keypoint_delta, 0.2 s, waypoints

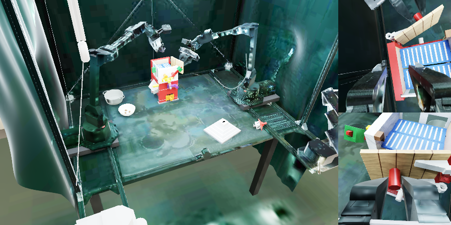R 75 724 1404, -61 52 -60, -69 1 72, 15. L -44 621 1396, 45 80 40, 27 31 -91, 31. Camera 936, 0 62 78, 100 0 0

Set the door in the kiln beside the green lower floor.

R496495496489498508510497487 L501499501503500498500497506
